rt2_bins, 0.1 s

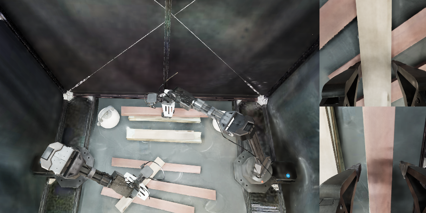R 297 3 106, -1 26 -97, 100 0 -1, 62. L -79 117 26, 21 -16 -97, -64 -77 -1, 49. Camera -190 11 1251, 41 1 -91, 3 -100 0

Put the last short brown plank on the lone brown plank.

0 128 128 128 128 128 128 0 128 128 128 128 128 128 105
